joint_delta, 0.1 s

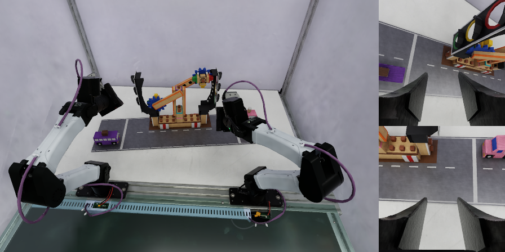R joints 36 49 33 -15 23 15, 263 -186 158, 87 16 -46, 16 -99 -3, 48. L joints -7 41 47 -31 -7 -32, 266 278 241, 90 2 -43, 23 -87 44, 49. Camera -459 -83 819, 72 5 -69, 6 -100 -1

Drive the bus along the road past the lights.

R490492509437512511499 L591452455467577649499
